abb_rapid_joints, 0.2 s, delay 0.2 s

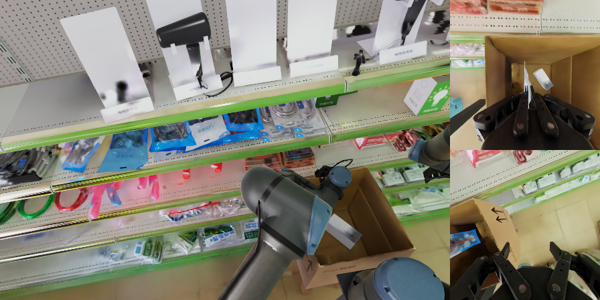R joints -130 -136 -107 -23 92 -22, 376 -788 -129, 8 -3 -100, -34 -94 0, 87. L joints -139 -161 -71 -27 96 -49, 437 -362 -239, 19 -6 -98, 0 -100 6, 6. Camera -84 46 914, 62 0 -79, -13 -99 -10
T_ROB_R: MoveAbsJ [-130.5,-136.2,-106.9,-22.5,91.9,-21.7], vmax, fine, tool0;
T_ROB_R: g_MoveTo 87.2;
T_ROB_L: MoveAbsJ [-138.7,-161.2,-71.3,-27.2,96.1,-49.3], vmax, fine, tool0;
T_ROB_L: g_MoveTo 6.3;

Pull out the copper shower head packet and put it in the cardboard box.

T_ROB_R: g_MoveTo 87.4;
T_ROB_L: MoveAbsJ [-138.1,-177.6,-59.6,-21.9,95.2,-48.8], vmax, fine, tool0;
T_ROB_L: g_MoveTo 0.0;
